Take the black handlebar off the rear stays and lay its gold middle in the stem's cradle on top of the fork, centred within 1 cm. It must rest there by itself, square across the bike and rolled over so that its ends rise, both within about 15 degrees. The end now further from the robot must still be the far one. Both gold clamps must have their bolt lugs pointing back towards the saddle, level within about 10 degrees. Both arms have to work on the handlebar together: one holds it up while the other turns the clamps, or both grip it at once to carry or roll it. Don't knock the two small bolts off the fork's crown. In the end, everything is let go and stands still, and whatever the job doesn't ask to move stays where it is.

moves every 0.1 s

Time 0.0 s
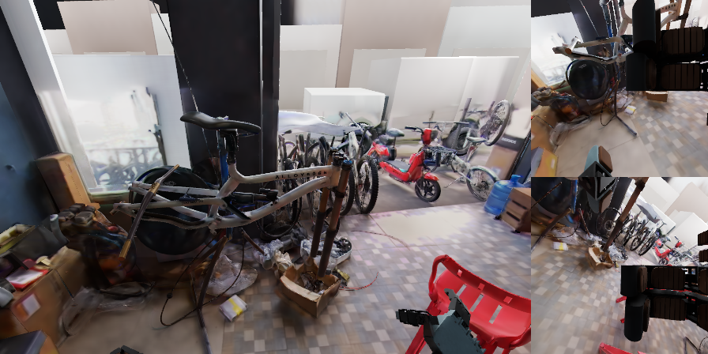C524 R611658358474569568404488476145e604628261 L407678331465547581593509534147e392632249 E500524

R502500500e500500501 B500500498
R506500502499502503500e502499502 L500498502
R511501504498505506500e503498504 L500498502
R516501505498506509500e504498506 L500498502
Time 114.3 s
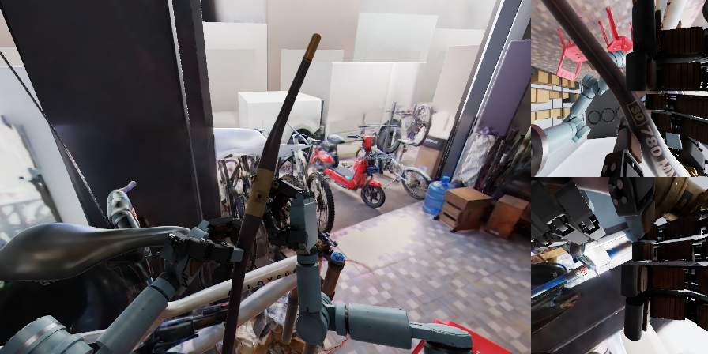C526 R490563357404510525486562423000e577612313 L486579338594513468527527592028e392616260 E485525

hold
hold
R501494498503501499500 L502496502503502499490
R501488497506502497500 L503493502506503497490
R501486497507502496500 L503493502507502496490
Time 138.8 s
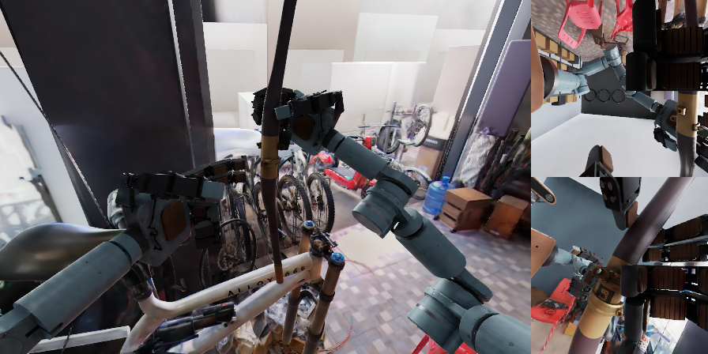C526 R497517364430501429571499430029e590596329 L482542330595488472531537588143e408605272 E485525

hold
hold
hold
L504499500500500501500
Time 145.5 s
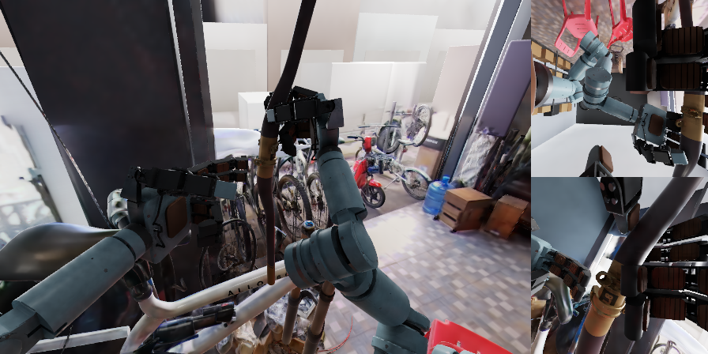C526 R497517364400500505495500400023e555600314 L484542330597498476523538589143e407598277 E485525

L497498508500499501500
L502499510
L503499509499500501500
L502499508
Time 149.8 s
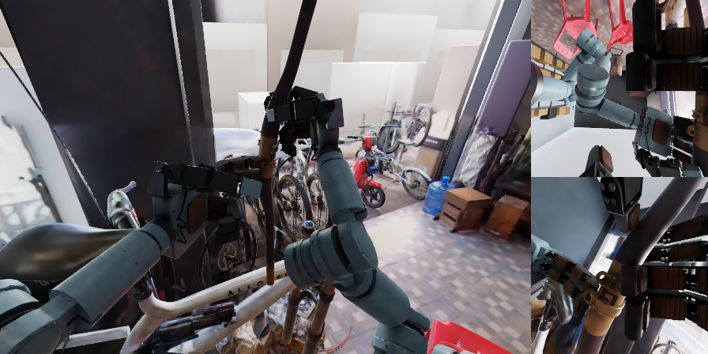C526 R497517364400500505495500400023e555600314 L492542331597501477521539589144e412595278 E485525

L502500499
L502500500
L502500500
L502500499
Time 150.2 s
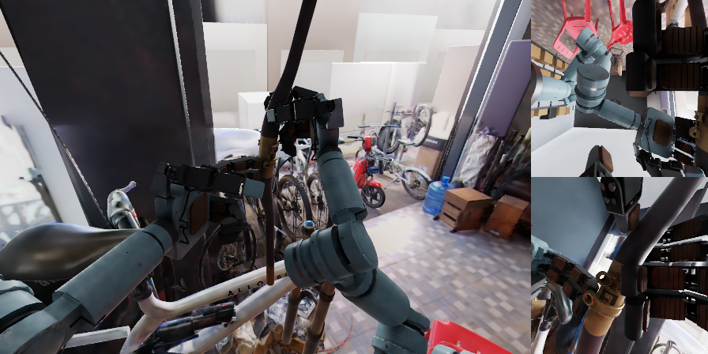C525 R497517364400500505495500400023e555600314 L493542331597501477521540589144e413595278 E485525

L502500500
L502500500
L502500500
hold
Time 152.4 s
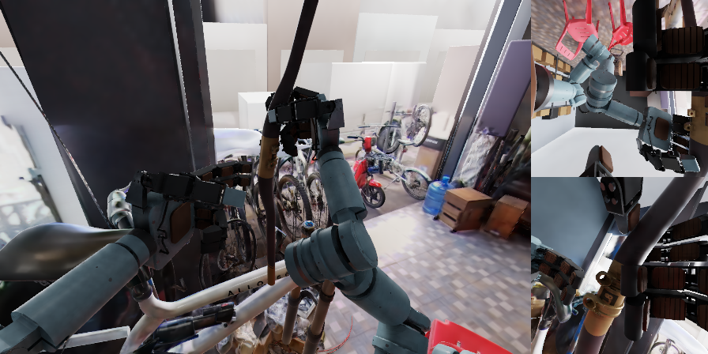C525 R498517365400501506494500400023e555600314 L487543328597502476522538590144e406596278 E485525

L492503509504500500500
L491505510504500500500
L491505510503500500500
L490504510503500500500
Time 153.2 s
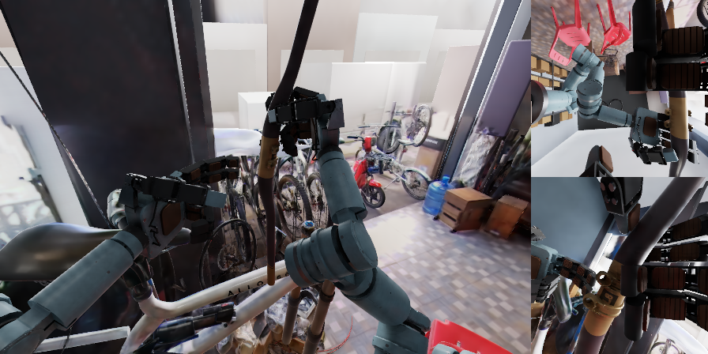C525 R498517365400501506494500400023e555600315 L480546335597504476522528593144e395601275 E485525

L500503512505500500500
L500504513505500500500
L501504513505500500500
L501505514505500500500
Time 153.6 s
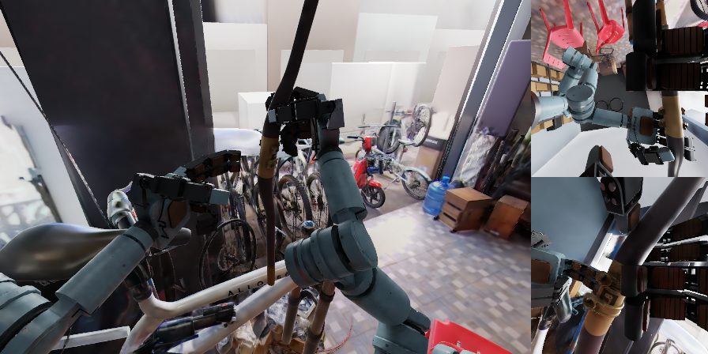C525 R498517365400501506494500400023e555600315 L481547341597506476523520595144e394603273 E485525

L500505514504500500500e496500499
L500504513504500500500e496499500
L502503513504500501500
L504502513504500501500
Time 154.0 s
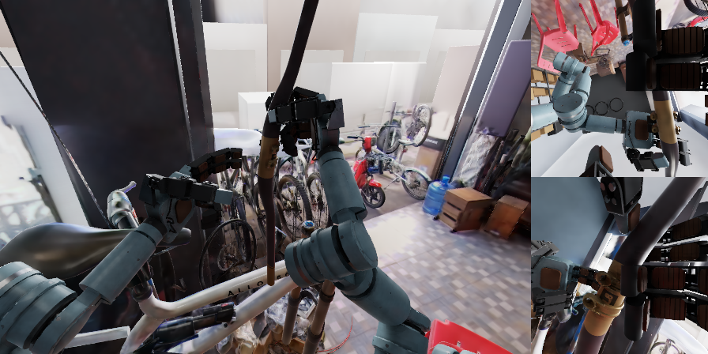C525 R498517365400501506494500400023e555600315 L481549347597508476523514596144e393603273 E485525

L504501513504500500500
L504501513503500500500
L504501513503500500500
L504500513504500500500
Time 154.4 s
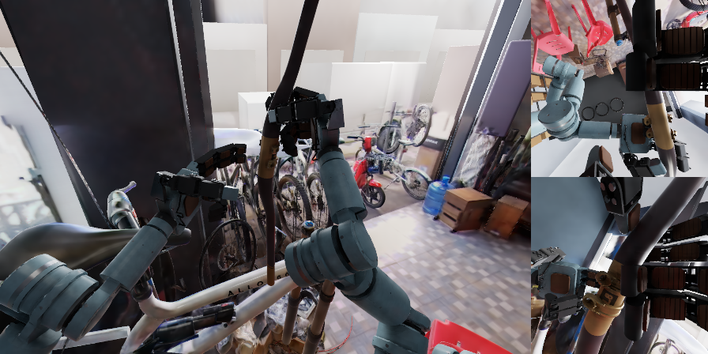C525 R498517365400501506494500400023e555600315 L483550352597509476523509597144e396603273 E485525

L504501513503500500500
L504501511503500500500
L503500510
L503500510502500500500
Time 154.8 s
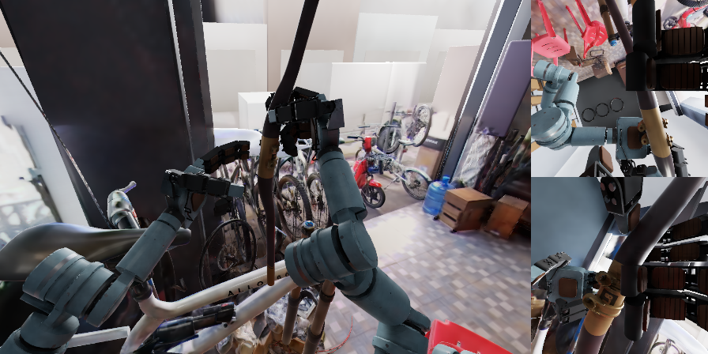C525 R498517365400501506494500400023e555600315 L484551357597511477523505597144e399602274 E485525

L502499510
L502500508501500500500
L502499507502500500500
L502500507
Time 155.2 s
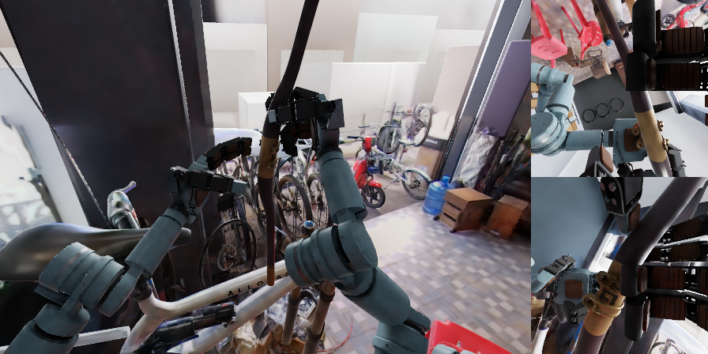C525 R498517365400501506494500400023e555600315 L485550361597511477523502597144e401601275 E485525

L502500506501500499500
L502499505
L501499505501500500500
L501499504
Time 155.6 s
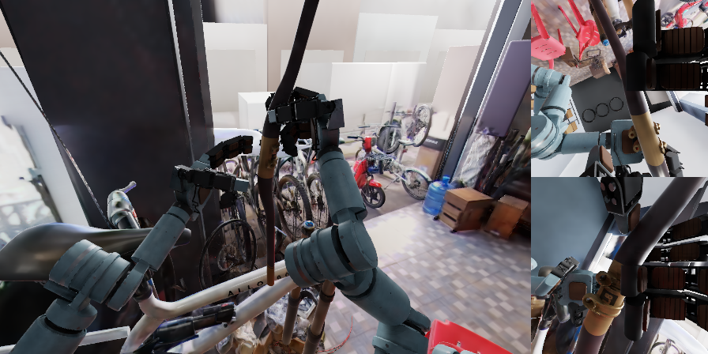C525 R498517365400501506494500400023e555600315 L486550363597511477523501597144e403600275 E485525

L501500503501500500500
L501500504
L501500504
L501499503
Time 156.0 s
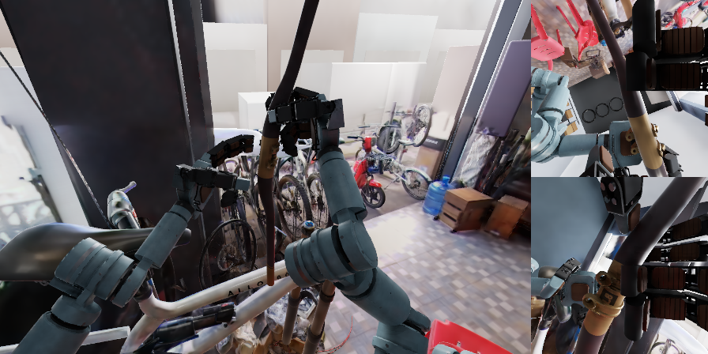C525 R498517365400501506494500400023e555600315 L486550364597511477523500597144e404600276 E485525

L501499502501500500500
L501499502
L500500503
L500500502
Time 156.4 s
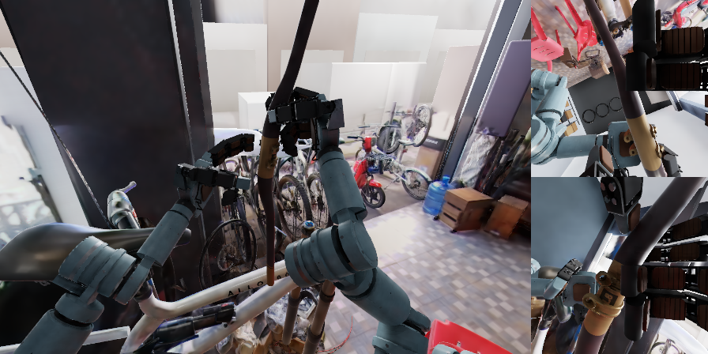C525 R498517365400501506494500400023e555600315 L487550365597512477523499597144e405599276 E485525

L501500502501500500500
L501499502
L500499503
L500500503
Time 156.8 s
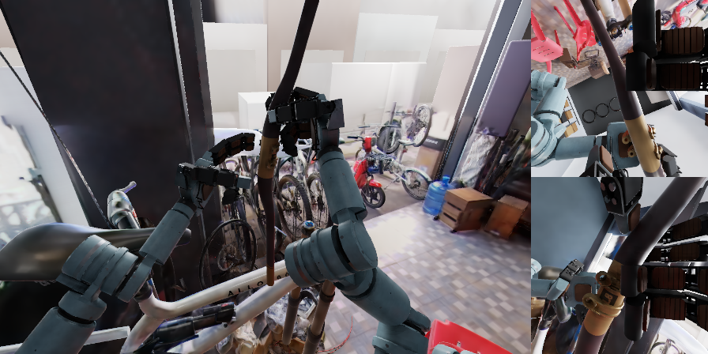C525 R498517365400501506494500400023e555600315 L487550366597512477523498597144e406599276 E485525

L501500502
L501500502501500500500
hold
hold
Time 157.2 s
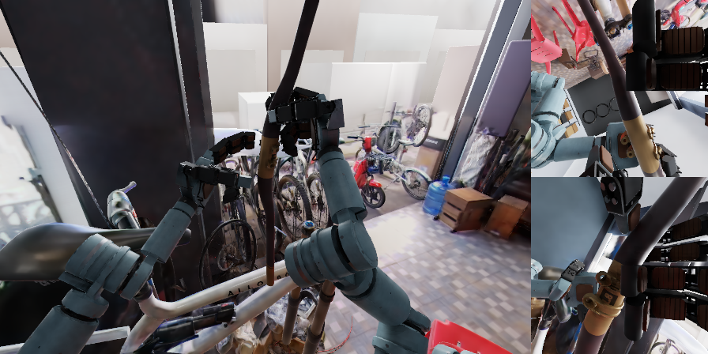C525 R498517365400501506494500400023e555600315 L487550367597512478523497597144e407598276 E485525

hold
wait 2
L498499495499500500500
L497500489498500500500
L497500486498500500500
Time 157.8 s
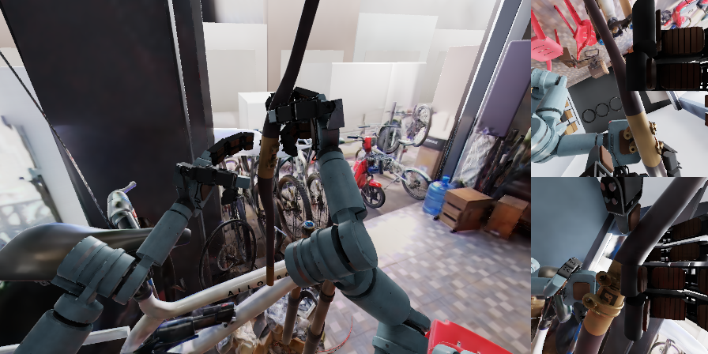C525 R498517365400501506494500400023e555600315 L486549364597511478523499597144e404600276 E485525

L496500487497500500500
L496500487497500500500
L496500487497500500500
L496500487
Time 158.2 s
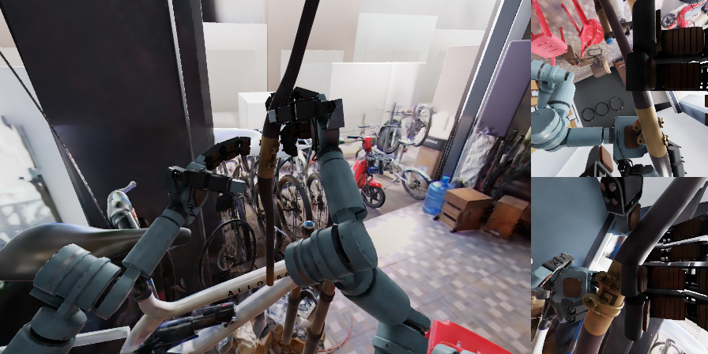C525 R498517365400501506494500400023e555600315 L485549358597510477523503597144e400601274 E485525

L496499487498500500500
L496499488496500500500
L496499487496500500500
L496499487497500500500
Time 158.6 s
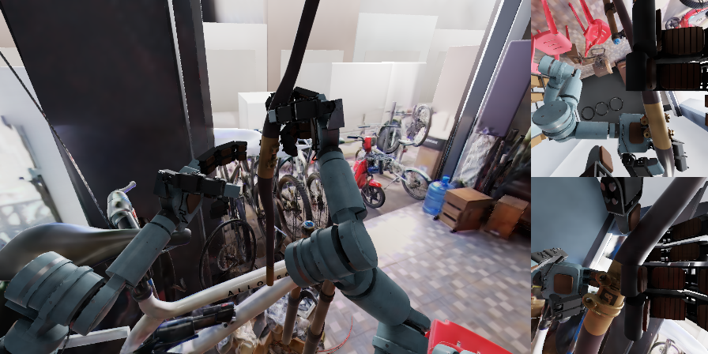C525 R498517365400501506494500400023e555600315 L483549353597509477523509597144e396602273 E485525

L496499487497500500500
L495499487497500500500
L495499487497500500500
L497498487496499500500
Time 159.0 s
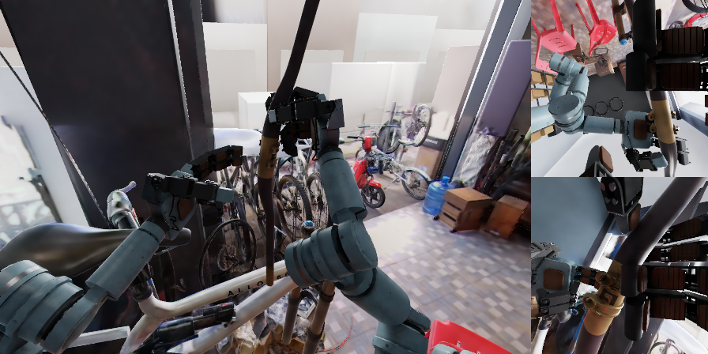C525 R498517365400501506494500400023e555600315 L481549347597507477522514597144e394603273 E485525

L497496487496499500500
L497496488495500500500
L497496487495501500500
L497496487496500500500
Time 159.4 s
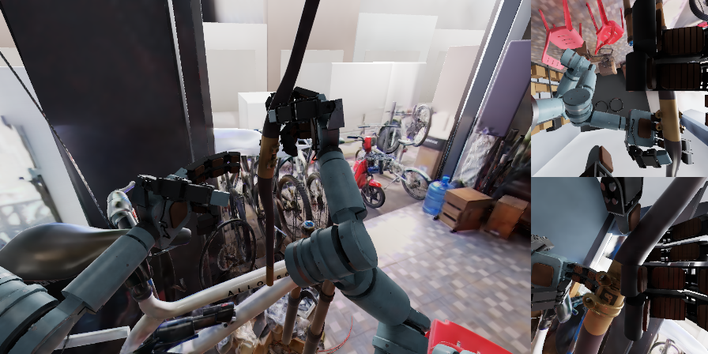C525 R498517365400501506494500400023e555600315 L480548341597506476522522595144e393602273 E485525

L497495487496500500500
L498496491497500500500
L502496491497500500500
L505496489496500500500
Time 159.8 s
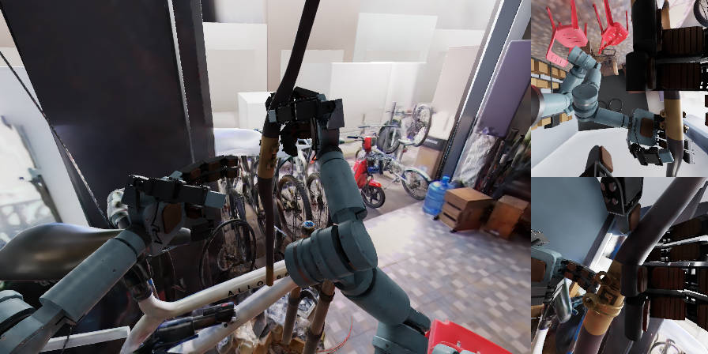C525 R498517365400501506494500400023e555600315 L479547337597505476522527594144e393601274 E485525

L507494488496500500500
L507494488496500500500
L506494488497500499500
L506495488496500499500
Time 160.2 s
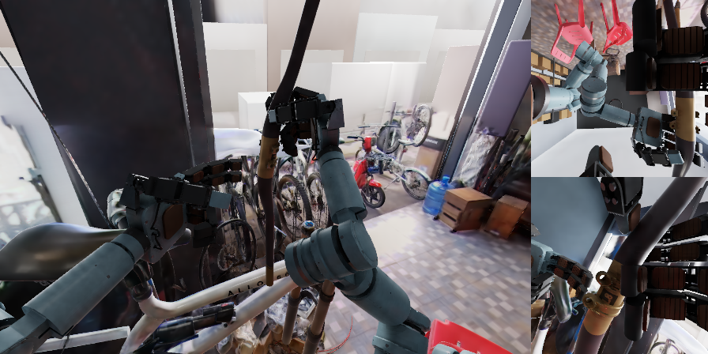C525 R498517365400501506494500400023e555600315 L482546332597503476522533592144e398599276 E485525

L505497492
L507496493498500500500
L510496492
L511495492498500500500
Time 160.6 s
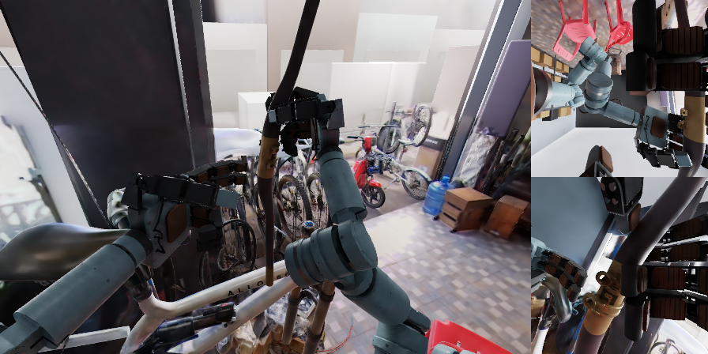C525 R498517365400501506494500400023e555600315 L485544329597502476521537591144e403597278 E485525

L510496493497500500500e510489506
L506497495e503491504
L506498500
L509498503499500500500
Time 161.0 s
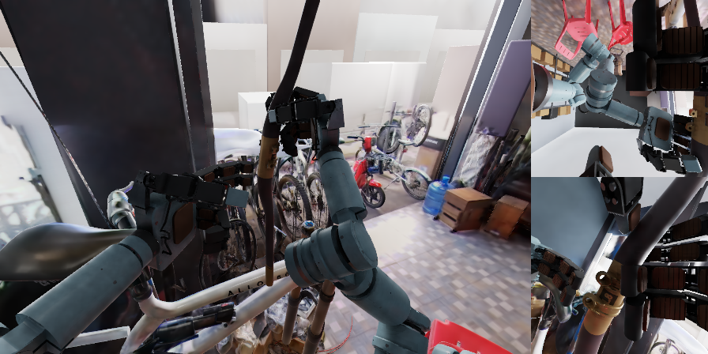C525 R498517365400501506494500400022e555600315 L489543327597501476521539590144e406594279 E485525

L509498502
L506498503
L504499505
L504500506
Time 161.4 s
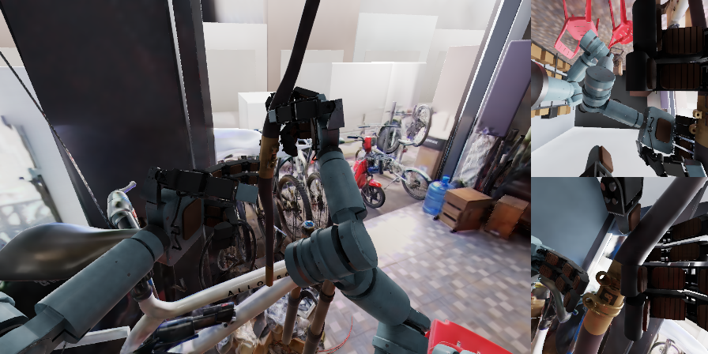C525 R498517365400501506494500400022e555600315 L491543329597501476521539589144e408593279 E485525

L503500504
L503499502
L504499502
L504500502
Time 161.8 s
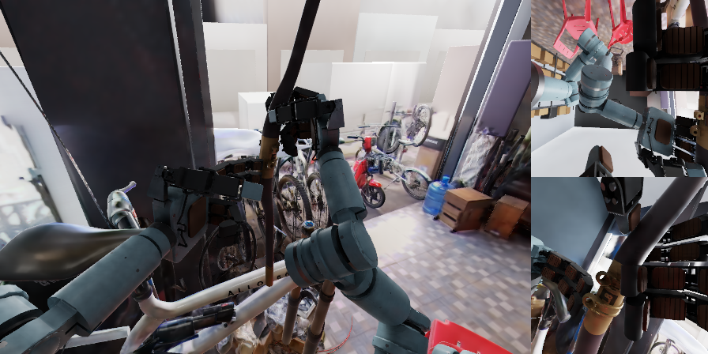C525 R498517365400501506494500400022e555600315 L493543330597501476521539589144e409593279 E485525

L504500502
L504500502
L503500502e507502498
L503500502e507503498
